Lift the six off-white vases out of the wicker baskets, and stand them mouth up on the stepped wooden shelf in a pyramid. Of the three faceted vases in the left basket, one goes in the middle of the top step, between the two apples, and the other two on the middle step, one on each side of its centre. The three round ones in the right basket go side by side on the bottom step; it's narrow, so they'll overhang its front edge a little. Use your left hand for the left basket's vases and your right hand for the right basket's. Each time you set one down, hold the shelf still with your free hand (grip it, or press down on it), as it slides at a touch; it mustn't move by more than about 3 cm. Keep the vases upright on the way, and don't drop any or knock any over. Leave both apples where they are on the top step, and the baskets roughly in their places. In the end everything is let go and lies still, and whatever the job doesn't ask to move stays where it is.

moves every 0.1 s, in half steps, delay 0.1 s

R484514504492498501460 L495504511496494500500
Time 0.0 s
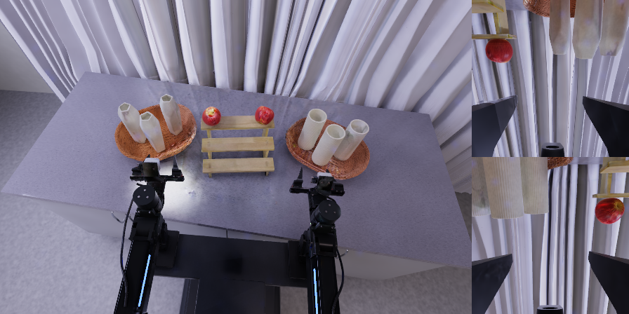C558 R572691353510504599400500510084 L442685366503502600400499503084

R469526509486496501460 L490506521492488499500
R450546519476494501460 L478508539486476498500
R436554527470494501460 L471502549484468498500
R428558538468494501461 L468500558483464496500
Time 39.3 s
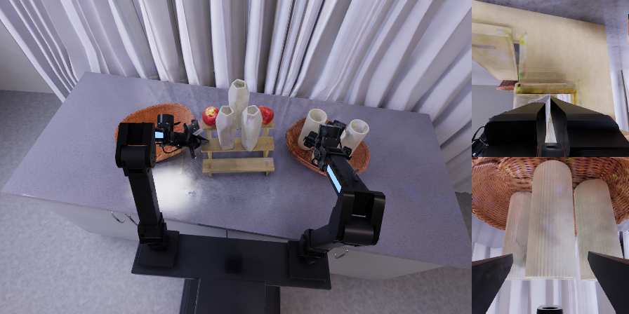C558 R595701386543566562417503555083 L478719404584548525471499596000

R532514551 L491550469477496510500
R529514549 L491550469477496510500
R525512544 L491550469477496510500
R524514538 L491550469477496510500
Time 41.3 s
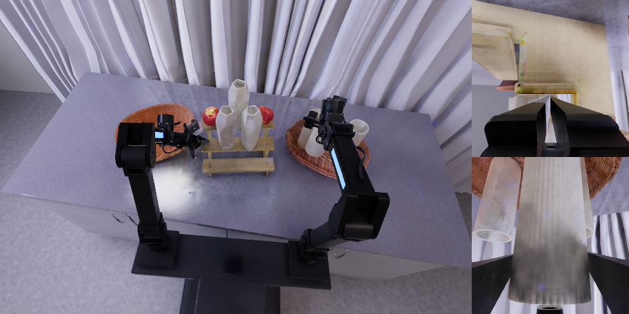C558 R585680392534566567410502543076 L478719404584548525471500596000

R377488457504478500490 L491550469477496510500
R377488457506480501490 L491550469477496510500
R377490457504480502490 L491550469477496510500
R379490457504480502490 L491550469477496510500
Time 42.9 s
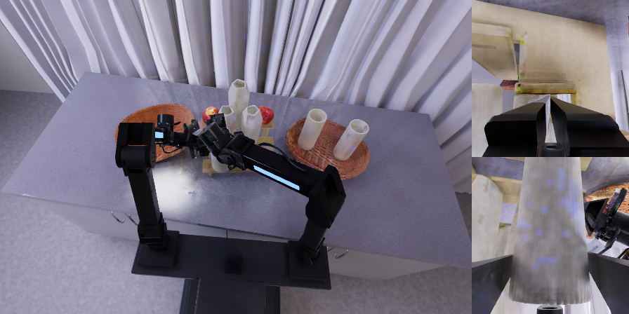C558 R490685379488567573402504480076 L478719404584548525471500596000

R476510519505500506490 L491550469477496510500
R487496511505500506490 L491550469477496510500
R495486509505500506490 L491550469477496510500
R495488507505500506490 L491550469477496510500
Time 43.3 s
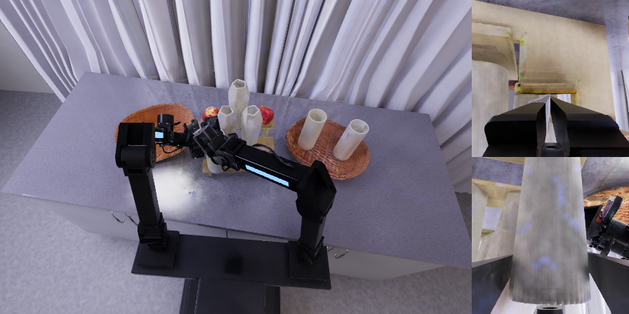C558 R486690381487567573402504479076 L478719404584548525472500596000

R497488506504502504490 L491550469477496510500
R497488506504502504490 L491550469477496510500
R497488506 L491550469477496510500
R499490506 L491550469477496510500
R499490506 L491550469477496510500
R499490506 L491550469477496510500
R499490506 L491550469477494510500
R499490506 L491550469477494510500
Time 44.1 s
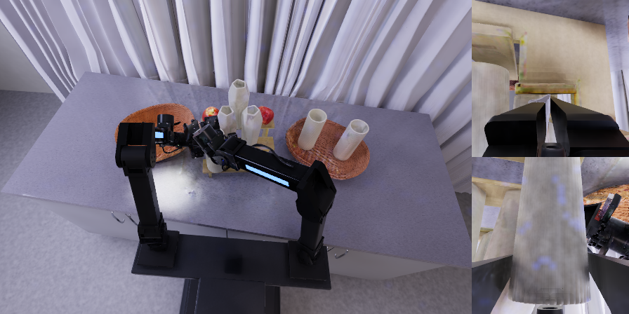C558 R486689381486567573402503478076 L478719404584548525472499596000

R499490506 L491550469475496511500
R499490506 L491550469475496511500
R499490506 L491550469475496511500
R499490506 L491550469477496510500
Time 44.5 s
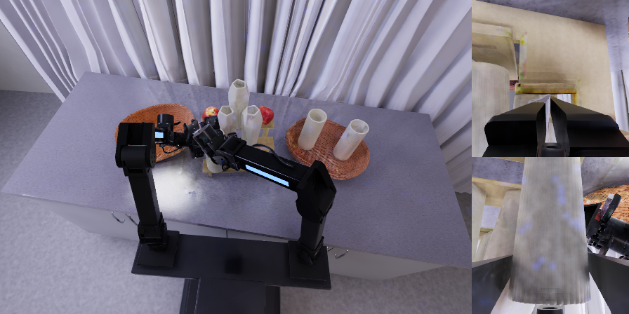C558 R486689381486567573402503479076 L478719404584548525471500596000

R498492504 L491550469477496510500
R500496502 L491550469477496510500
L491550469477496510500
L491550469477496510500
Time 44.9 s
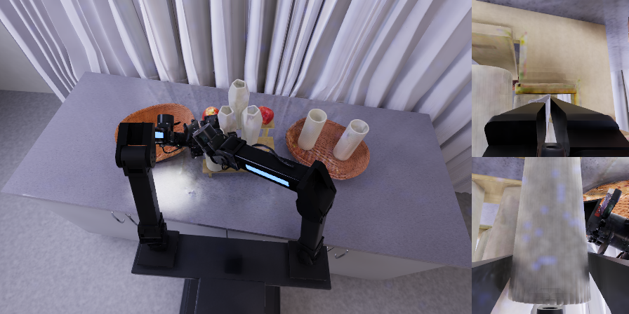C558 R485688382486565574402502479076 L478719404584548525472500596000

L491550469477496510500
R500508500 L491550469477494510500
R500518500 L491550469477496510500
R502528500 L491550469477496510500
R502530498 L491550469475496511500
R500530500 L491550469475494511500
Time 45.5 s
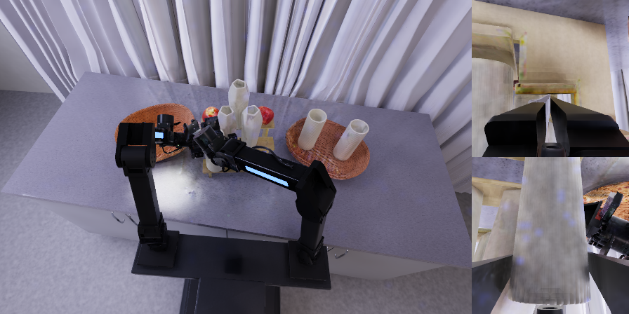C558 R485691382485565575402502479076 L478719404584548525472499596000

R500528500 L491550469475494511500
R500518500500500500514 L491550469477496510500
R502510500500500500509 L491550469477496510500
R502506500498500500507 L491550469477496510500
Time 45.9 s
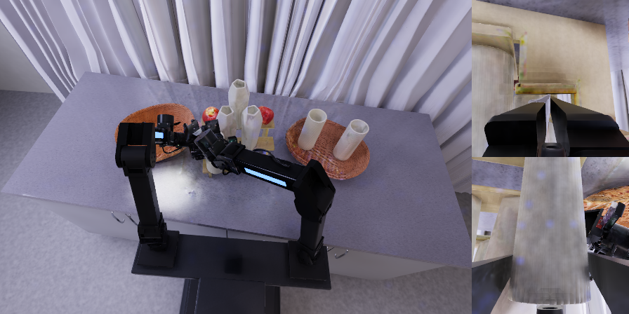C558 R485694382485564575402502480079 L478719404584548525471499596000

R504512496 L491550469477496510500
R503514494494498497500 L491550469477496510500
R503512492494498497500 L491550469477496510500
R504490481496498496500 L491550469475496511500
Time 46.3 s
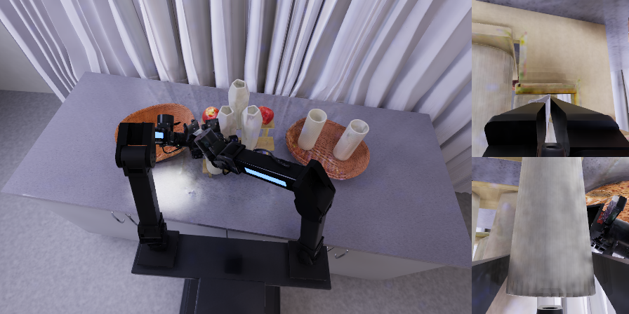C558 R485693383485563576402501480083 L478719404584548525471499596000

R507470471496498496500 L491550469475496511500
R510442459 L491550469477496510500
R513432452494500497500 L491550469477496510500
R554454460492508497500 L491550469477496510500
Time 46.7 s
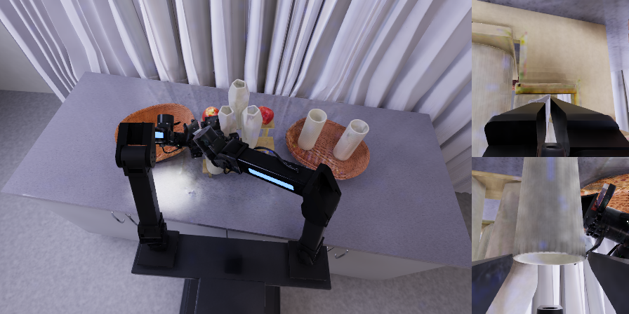C558 R486683379485562577402501479083 L478719404584548525472500596000

R594482472491514495500 L491550469477496510500
R628514490493522495500 L491550469477496510500
R637532500493526495500 L491550469477494510500
R639538503494526497500 L491550469477494510500
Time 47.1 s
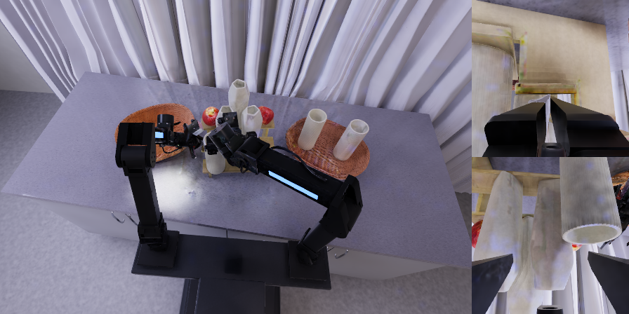C558 R503677376493563577401501490083 L478719404584548525472500596000

R637536504494526499500 L491550469477496510500
R635534504494524501500 L491550469475496511500
R631536504494522501500 L491550469475496511500
R629534502494522501500 L491550469475496511500
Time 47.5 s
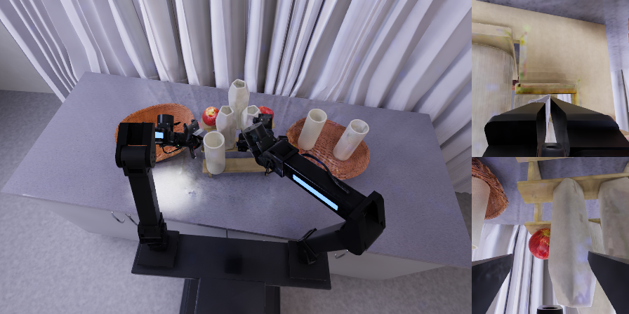C558 R531681378509563577401501510083 L479719404584548525472500596000

R627534503494520501500 L491550469477496510500
R627536503494520501500 L491550469477494510500
R627536503494520501500 L491550469477496510500
R627534503494520501500 L491550469477496512500
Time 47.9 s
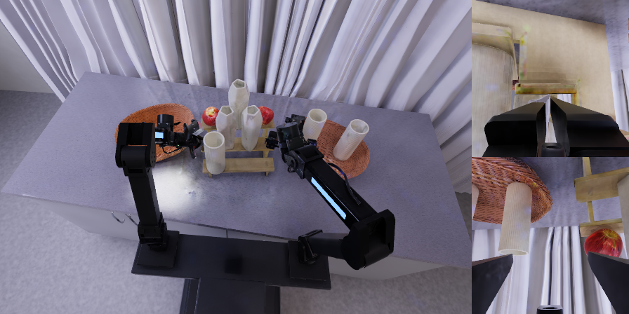C558 R557685380523563574404501528083 L479719404584548525472499596000

R625534505496520502500 L491550469475496511500
R623534505496520502500 L491550469475494511500
R623536507496518502500 L491550469475494511500
R623536507494518503500 L491550469477496512500
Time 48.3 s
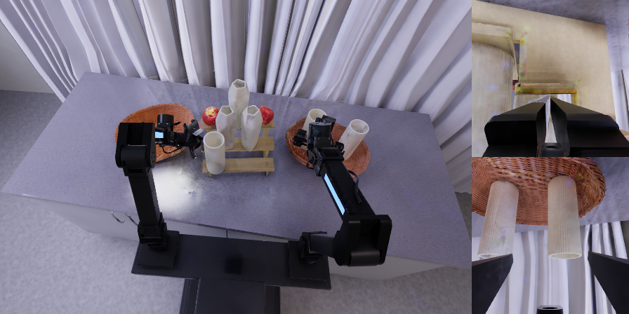C558 R584689382536563569411502545083 L479719404584548525472500596000

R623536507496518504500 L491550469477496512500
R612534514496516504500 L491550469477496512500
R603530523498514504500 L491550469475494511500
R568530531498506504500 L491550469475494511500
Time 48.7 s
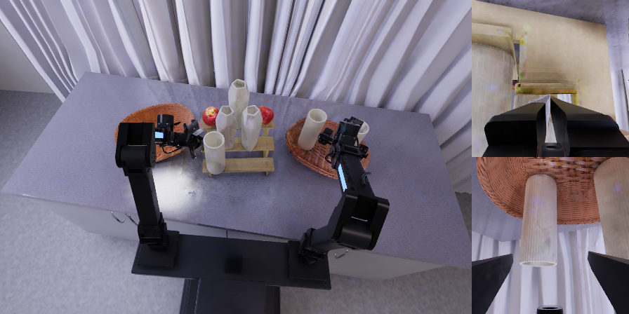C558 R609695384546564562419502559083 L479719404584548525472499596000

R540528532 L491550469477496512500
R510520523498494504500 L491550469477496512500
R499514508498496504500 L491550469477496510500
R492512501498496504500 L491550469475494511500
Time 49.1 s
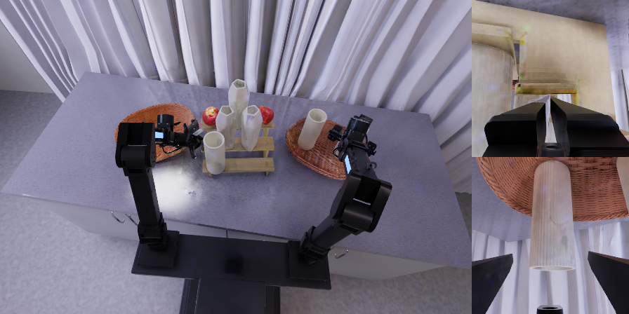C558 R617697389548564560421502561083 L479719404584548525472499596000

R492512501498496504500 L491550469475494511500
R492514499496496504500 L491550469477496512500
R490514499497496506500 L491550469477496512500
R490516499497496506500 L491550469477496512500
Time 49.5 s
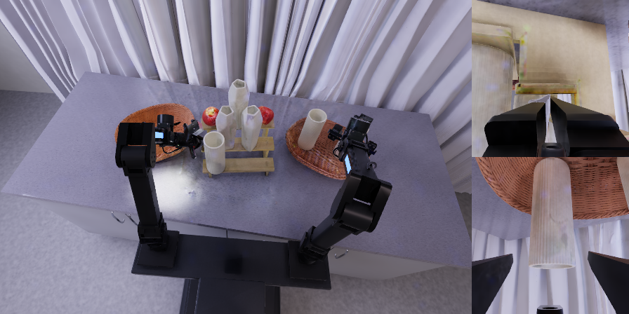C558 R617697389549563561421502561083 L479719404584548525472500596000

R490516497497496506500 L491550469475494511500
R490516497496496504500 L491550469475494511500
R490516497496496504500 L491550469475496513500
R490516499496496504500 L491550469477496512500
R490516497495496507500 L491550469477496510500
R490516497495496507500 L491550469477494510500
R490516497496496504500 L491550469477494510500
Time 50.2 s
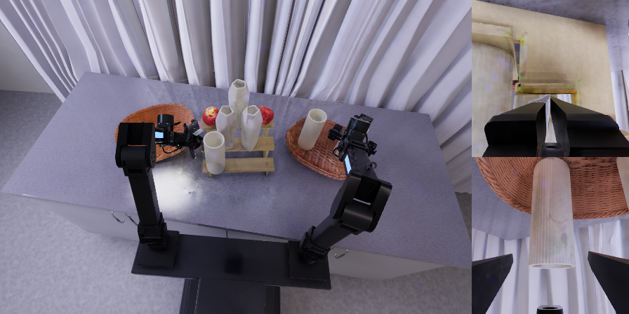C558 R617697389548563561421502561083 L479719404584548525472499596000

R490516499496496504500 L491550469477496510500
R492516499496496504500 L489550469475496511500
R490516497497496506500 L491550469475496511500
R490516497497496506500 L491550469475496511500
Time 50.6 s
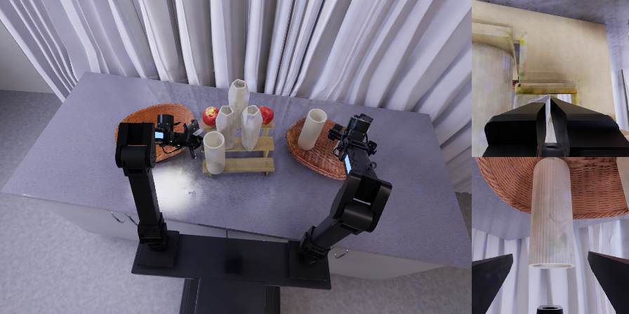C558 R617697389548563561421502561083 L479719404584548525472499596000

R490516497496496504500 L491550469477496510500
R492516497496496504500 L491550469477494510500
R492516497496496504500 L491550469477494510500
R490516497495496507500 L491550469477496510500
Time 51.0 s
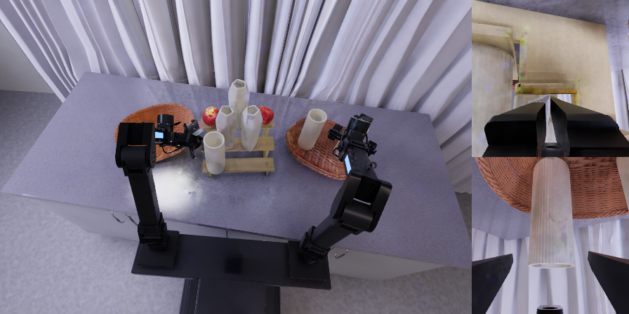C558 R617697390548563561421502561083 L479719404584548525472499596000

R490516497495496507500 L491550469475496513500
R490516497495496507500 L491550469475496511500
R492516497496496504500 L491550469475494511500
R492516497496496504500 L491550469477494510500
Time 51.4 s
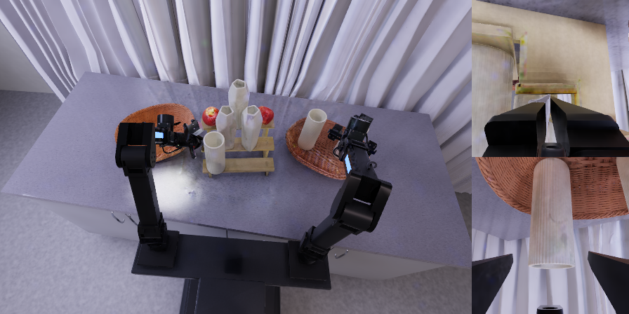C558 R617697389548563561421502561083 L479719404584548525472500596000

R492516497496496504500 L491550469477496510500
R490518497497496506500 L491550469475496511500
R490518497497496506500 L491550469475496511500
R492518497497496506500 L491550469477496510500
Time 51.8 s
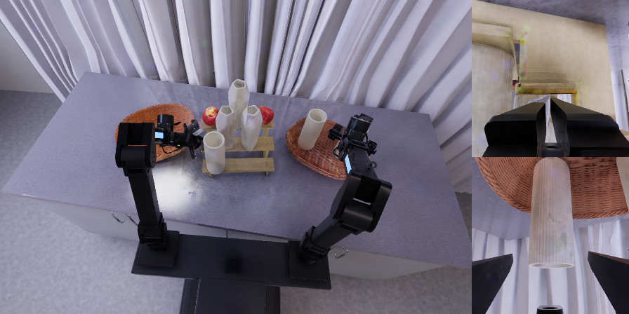C558 R617697390548563561421502561083 L479719404584548525471500596000

R492516497496496504500 L491550469477496510500
R490518497496496504500 L491550469477496510500
R490518497494496505500 L491550469477496510500
R490516497494496505500 L491550469477496510500
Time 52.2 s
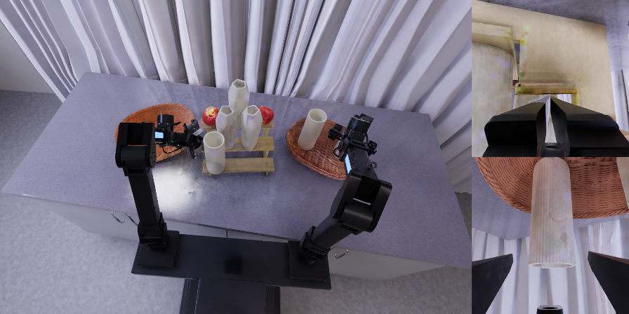C558 R617697390548563561421502561083 L479719404584548525472500596000

R490516497495496507500 L491550469477494510500
R490516497497496506500 L491550469477494510500
R490516497496496504500 L489550469475496511500
R490516497496496504500 L491550469475496511500
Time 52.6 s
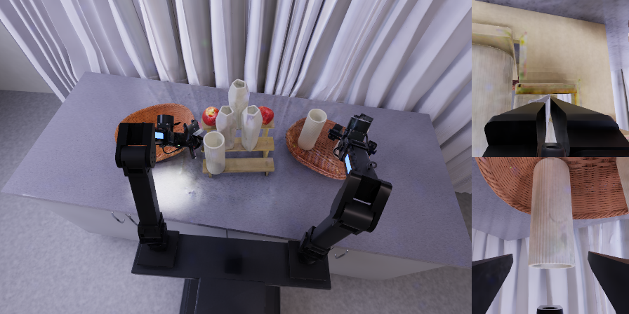C558 R617697389548563561421502561083 L479719404584548525471499596000

R490516497496496504500 L491550469475496511500
R490516497496496504500 L491550469477496510500
R490516497496496504500 L491550469477496510500
R503524512497496506500 L491550469477496510500
R517532528495496507500 L491550469477496510500
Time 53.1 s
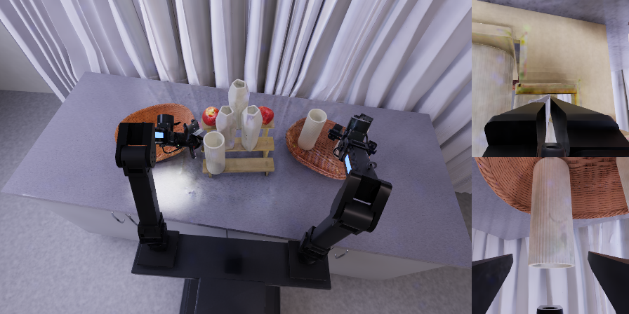C558 R618697390548563561421502561083 L479719404584548525472500596000

R531534541496498504500 L491550469477496510500
R533528549 L491550469477494510500
R531526547 L491550469477494510500
R529524543 L491550469475496511500
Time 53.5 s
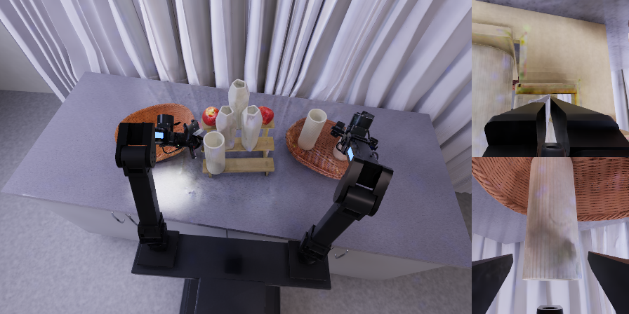C558 R624702397548564560421502561083 L479719404584548525472499596000

R524522538 L491550469475496513500
R522522534 L491550469475496511500
R510518521498496504460 L489550469477494510500
R501514508498496504460 L491550469477494510500
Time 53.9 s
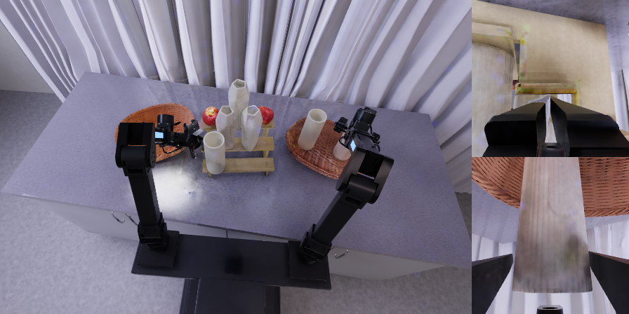C558 R629705404548564560421502561079 L479719404584548525472500596000

R496512500498496502460 L491550469477496512500
R496512500498498504460 L489550469475496513500
R496512500498498504460 L489550469475494511500
R496512500 L491550469475494511500
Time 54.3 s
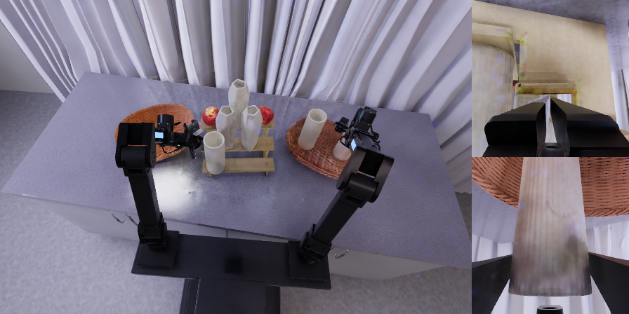C558 R629705405547564560420502560075 L479719404584548525472499596000

R496494500 L491550469475496511500
R496474500 L491550469475496511500
R496434500 L491550469475494511500
R498396502 L491550469477494510500
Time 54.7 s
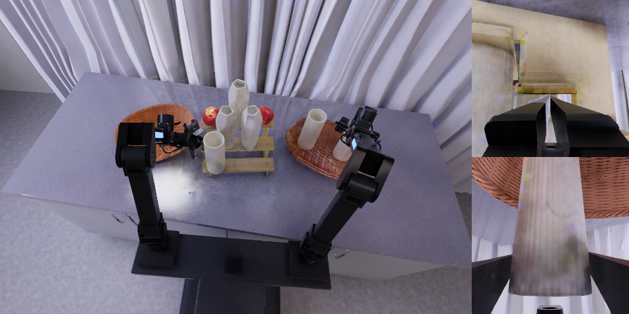C558 R629703404546567558420503560075 L479719404584548525472500596000

R477378496506492499490 L489550469477496510500
R452388485504486502490 L489550469477496510500
R408434468498476504490 L491550469475496511500
R381468456498470504490 L493550469475496511500
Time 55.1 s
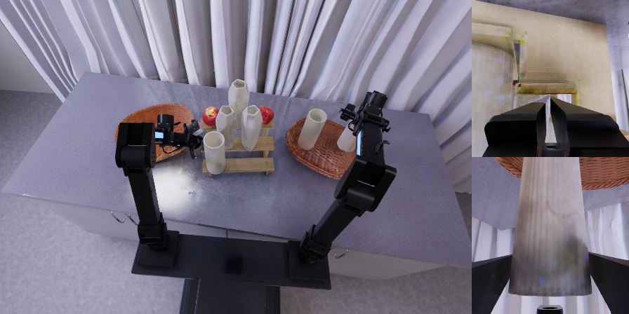C558 R624682402545564562418502557075 L479719404584548525472499596000

R366494450498466502490 L491550469477496510500
R366500450500466502490 L491550469477494510500
R368496454502468502490 L491550469477494510500
R369494456504468502490 L491550469475494511500
